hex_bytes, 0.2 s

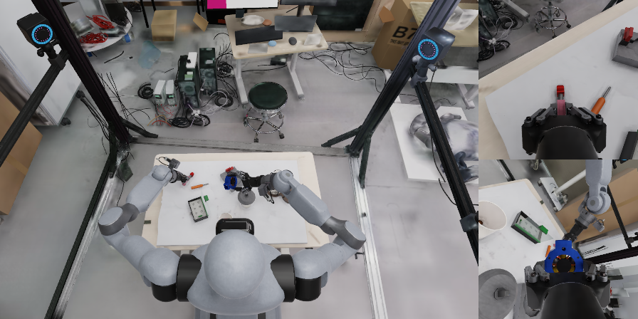R -48 1261 668, -85 47 26, -29 -81 51, 76. L -303 1438 789, 28 87 41, 83 0 -55, 16. Camera 1459, 0 84 54, 100 0 0

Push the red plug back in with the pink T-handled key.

8008008008008008009B77FB7EB7F58017FE7F7FFF
